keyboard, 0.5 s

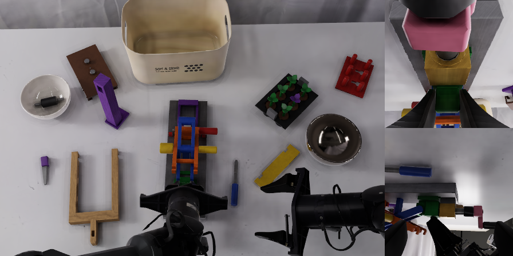R 144 866 256, -76 62 16, -18 4 -98, 84. L -16 888 312, 0 75 66, -100 -2 3, 22. Camera 968, 0 89 45, 100 0 0

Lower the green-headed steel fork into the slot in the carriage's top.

L> r2 s1 z11
